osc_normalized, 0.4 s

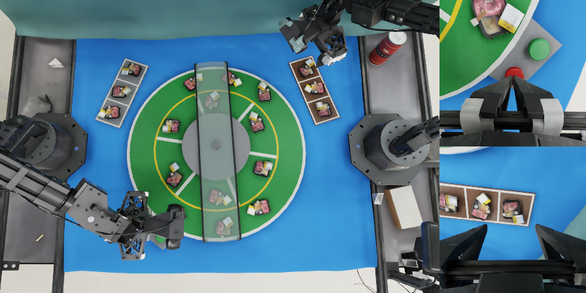R 252 -261 107, -2 -1 -100, 90 43 -2, 67. L -202 188 53, -1 0 -100, -100 0 1, 0. Camera -174 -7 795, 23 0 -97, 0 -100 0

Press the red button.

[0.000, 0.000, 0.000, 0.000, 0.000, 0.000, -0.99, -0.002, 0.004, 0.422, 0.001, -0.002, -0.003, -0.55]
